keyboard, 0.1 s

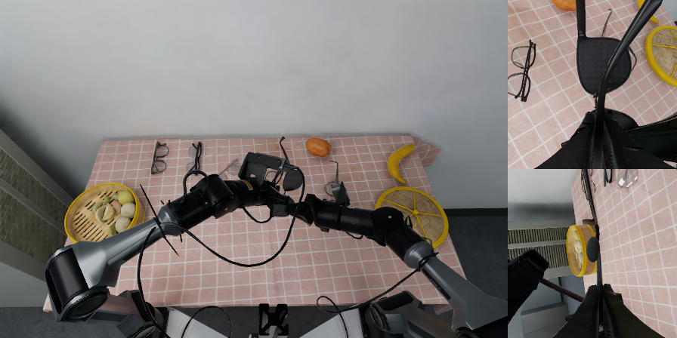R 87 691 345, -82 41 39, 40 91 -12, 3. L 41 651 376, 53 71 46, 82 -31 -48, 6. Camera 923, -1 83 56, 100 1 0

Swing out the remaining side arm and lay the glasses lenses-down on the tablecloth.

R> x3 L> a3 r1 s3 i1 x3
